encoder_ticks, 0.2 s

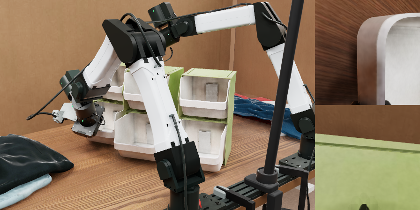R joints 25 117 105 -16 0 -1, 550 0 267, 81 37 -46, 42 -91 0, 0. L joints -1 119 74 -9 28 -40, 498 174 59, 53 -46 -71, 31 -67 67, 16. Camera -562 789 489, 74 -61 -27, -64 -77 0
2336,3374,3239,1866,2051,2040,0,2040,3406,2895,1947,2368,1590,16

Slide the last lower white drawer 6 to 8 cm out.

2335,3389,3226,1854,2052,2040,0,2047,3405,2889,1941,2381,1604,51
